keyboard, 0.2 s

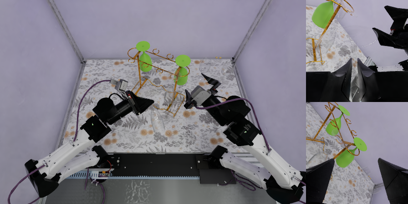R 165 546 404, -57 -6 82, 61 -69 38, 90. L -17 614 364, 80 -3 60, 44 -66 -62, 9. Camera 940, -1 86 50, 100 1 0

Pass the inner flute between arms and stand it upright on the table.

R> a11 r17 s14 i3 q3 l1 L> d4 r7 s6 k4 e2 l2 x9
